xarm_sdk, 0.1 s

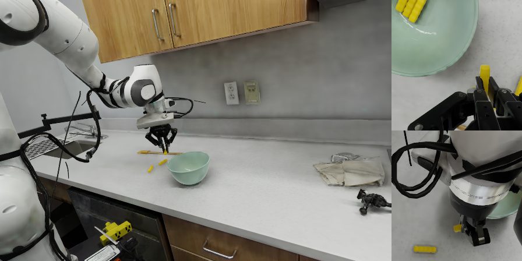R 467 258 114, 4 6 -100, -83 56 0, 11. Camera 118 -556 467, 50 80 -32, 80 -57 -17
arm.set_servo_cartesian([466.9, 258.3, 113.6, 179.9, 4.3, -124.0])
arm.set_gripper_position(106)

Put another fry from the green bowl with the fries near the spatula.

arm.set_servo_cartesian([468.5, 300.0, 92.0, 179.6, 5.0, -130.3])
arm.set_gripper_position(5)
